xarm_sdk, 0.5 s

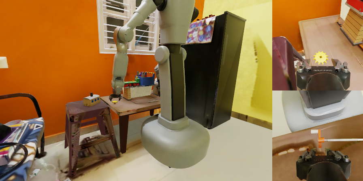R 174 -84 45, -16 -1 -99, 24 97 -4, 30. L 290 419 45, 68 -19 -71, -29 -96 -2, 72. Camera -814 885 450, 81 -53 -25, -54 -84 1
right.set_servo_cartesian([174.2, -83.9, 45.0, -177.5, -8.6, 165.9])
right.set_gripper_position(253)
left.set_servo_cartesian([289.6, 419.0, 45.4, -178.2, -44.7, -18.0])
left.set_gripper_position(605)

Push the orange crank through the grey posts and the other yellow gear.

right.set_servo_cartesian([170.8, -83.8, 33.0, -177.5, -8.8, 165.5])
right.set_gripper_position(251)
left.set_servo_cartesian([297.5, 415.7, 36.2, -178.2, -44.5, -18.4])
left.set_gripper_position(607)
